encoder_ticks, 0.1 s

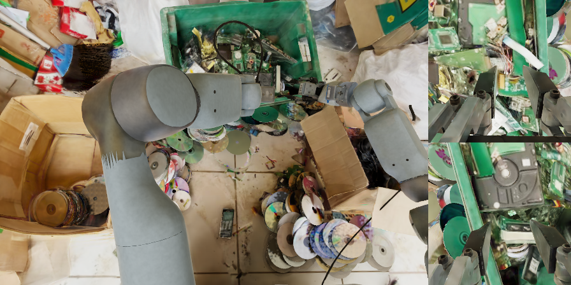R joints -18 57 -8 63 -12 4 -53, 697 -159 308, 50 56 -66, 83 -10 54, 42. L joints -47 -80 114 -82 -75 27 1, 659 33 340, 55 -11 -83, -84 -3 -55, 27. Camera 148 196 1158, 37 -9 -92, -4 -100 9
1843,2699,1958,2767,1911,2092,1447,42,1517,1138,3348,1118,1199,2357,2063,27

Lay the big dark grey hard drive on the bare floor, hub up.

1858,2706,1953,2751,1907,2099,1440,42,1516,1127,3354,1139,1213,2351,2080,26
